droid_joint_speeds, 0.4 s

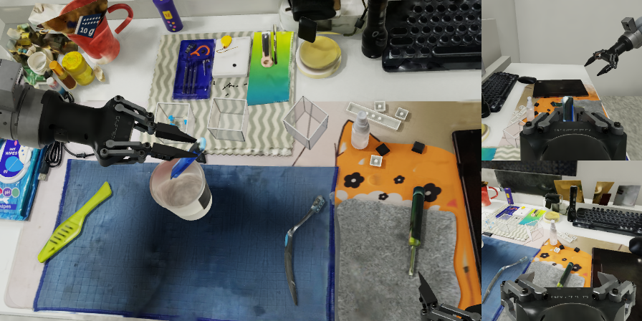R joints -122 72 72 134 20 -31 -39, 297 -344 172, 78 23 -59, 28 -96 0, 102. L joints 148 42 -75 -94 -79 -20 42, 422 -8 239, -7 -93 -36, -100 6 5, 18. Camera 148 -198 855, 38 18 -91, 7 -98 -17

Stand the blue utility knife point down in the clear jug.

[0.00, 0.00, 0.00, 0.00, 0.00, 0.00, 0.00, 0.00, 0.16, 0.00, -0.05, 0.09, -0.02, -0.21, 0.03, 1.00]
